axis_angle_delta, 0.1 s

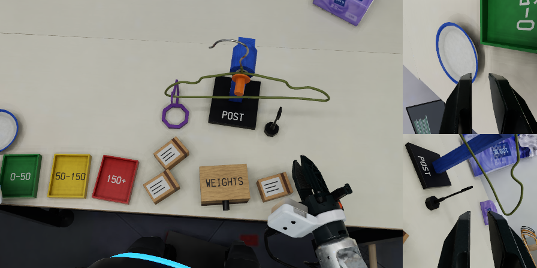R 286 -123 131, 86 49 -14, 33 -33 88, 16. L 148 449 49, 68 13 -72, -70 -19 -69, 17. Camera 82 -9 712, 34 10 -94, 27 -96 0

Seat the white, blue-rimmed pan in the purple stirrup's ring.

right position: 0.0 0.0 0.0; rotation: 0.58 -0.08 -0.81 0.1; gripper: 1.7
left position: -0.1 1.0 0.1; rotation: 0.80 -0.24 -0.55 1.9; gripper: 1.7
